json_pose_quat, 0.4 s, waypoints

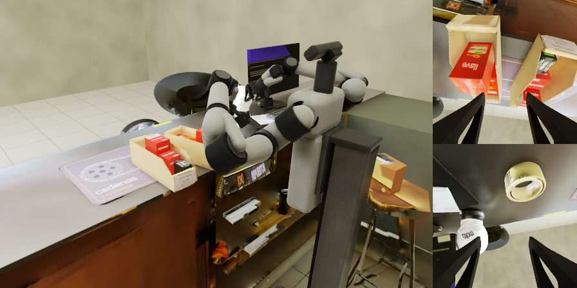R 447 -254 194, 62 -10 -78, 30 95 12, 61. L 301 159 209, 41 0 -91, -15 99 -7, 51. Camera -430 939 615, 62 -67 -41, -73 -68 0
{"right": {"position": [0.447, -0.254, 0.194], "rotation": [0.335, 0.163, 0.928, 0.004], "gripper": 0.061}, "left": {"position": [0.301, 0.159, 0.209], "rotation": [0.210, -0.079, 0.974, -0.019], "gripper": 0.051}}

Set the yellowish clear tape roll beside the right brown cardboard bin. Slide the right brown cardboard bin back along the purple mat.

{"right": {"position": [0.519, -0.256, 0.105], "rotation": [0.239, 0.171, 0.955, -0.034], "gripper": 0.056}, "left": {"position": [0.312, 0.127, 0.134], "rotation": [0.071, -0.056, 0.996, 0.003], "gripper": 0.044}}
